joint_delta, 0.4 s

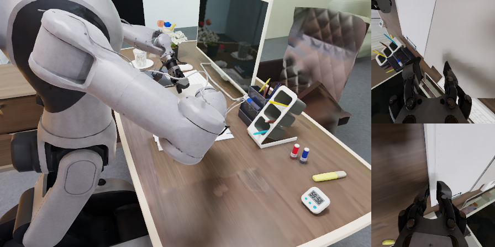R joints -23 -51 -4 -93 -147 -41 -28, 364 -61 29, 5 40 -91, 9 91 41, 16. L joints 57 -34 -46 -79 157 -4 56, 409 268 80, 18 -67 -72, -19 70 -69, 51. Camera 51 -771 675, 27 76 -59, 94 -35 -1

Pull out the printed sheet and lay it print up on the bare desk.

R503500496500505501502499 L458484573414515384431499
